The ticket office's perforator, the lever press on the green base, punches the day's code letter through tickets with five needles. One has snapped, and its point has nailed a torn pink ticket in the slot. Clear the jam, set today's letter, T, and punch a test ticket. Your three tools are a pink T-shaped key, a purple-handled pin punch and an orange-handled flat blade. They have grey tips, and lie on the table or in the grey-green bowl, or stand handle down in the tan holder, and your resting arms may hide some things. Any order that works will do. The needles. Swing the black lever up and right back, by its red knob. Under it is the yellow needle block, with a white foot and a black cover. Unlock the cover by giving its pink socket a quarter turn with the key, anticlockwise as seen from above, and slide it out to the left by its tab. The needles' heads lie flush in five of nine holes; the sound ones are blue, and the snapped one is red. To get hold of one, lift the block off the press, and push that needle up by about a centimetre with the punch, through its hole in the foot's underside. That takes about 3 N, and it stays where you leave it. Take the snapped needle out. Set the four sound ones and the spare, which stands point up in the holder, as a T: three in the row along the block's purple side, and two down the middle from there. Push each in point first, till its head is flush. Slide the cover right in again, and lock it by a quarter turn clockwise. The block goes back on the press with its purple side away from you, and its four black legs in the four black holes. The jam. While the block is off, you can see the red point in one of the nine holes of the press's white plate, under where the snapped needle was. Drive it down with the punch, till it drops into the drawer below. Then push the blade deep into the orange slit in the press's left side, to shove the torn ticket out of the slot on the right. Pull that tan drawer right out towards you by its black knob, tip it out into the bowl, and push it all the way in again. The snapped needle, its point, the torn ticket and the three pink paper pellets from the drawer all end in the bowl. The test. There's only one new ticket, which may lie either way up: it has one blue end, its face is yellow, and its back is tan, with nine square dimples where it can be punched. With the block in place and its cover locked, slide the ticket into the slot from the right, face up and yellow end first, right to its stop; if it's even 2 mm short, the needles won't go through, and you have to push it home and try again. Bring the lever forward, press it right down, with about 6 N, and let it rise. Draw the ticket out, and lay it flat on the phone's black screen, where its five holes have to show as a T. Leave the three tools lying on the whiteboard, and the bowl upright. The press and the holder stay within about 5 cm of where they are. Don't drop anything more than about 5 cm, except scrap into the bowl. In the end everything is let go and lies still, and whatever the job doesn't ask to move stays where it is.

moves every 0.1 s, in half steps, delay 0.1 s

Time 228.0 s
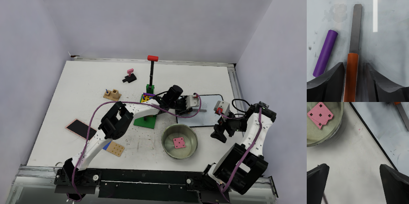C558 R571698340439568540554499584076 L551729382585550514502525403031

L471436488
L473434492
L474432493
L473430496
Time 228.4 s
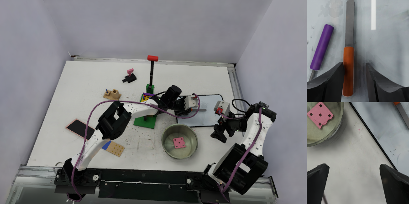C558 R571698340439568540553499584076 L548728380584552514501524403031

L472430497504502495500
L474434498
L476440499
L481440503504502495500
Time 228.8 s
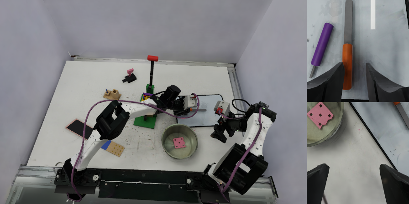C558 R571698340439568540553499584076 L547726379584552514501523403031

L482444505504502495500
L482446505504502495500
L482444505504502495500
L482444505504502495500
L486446504504502495500
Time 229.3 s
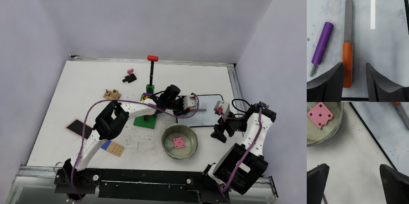C558 R571698340439568540553499584076 L546725379584552514502523403031

L492452503504502495500
L499472498
L500498493
L500518493
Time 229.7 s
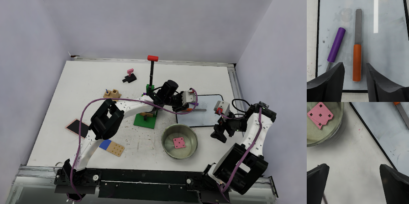C558 R571698340439568540553499584076 L545716380586548515502526403031

L498524494
L502518496
L502516496
L503514498
